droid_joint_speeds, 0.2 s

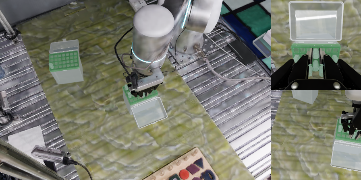R joints 19 -4 24 131 -3 45 -39, 379 210 152, 0 0 -100, 100 -10 0, 14. Camera 615 528 1008, -23 -37 -90, -88 48 2

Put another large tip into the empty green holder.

[0.00, 0.07, 0.01, -0.03, 0.04, -0.03, -0.03, 1.00]
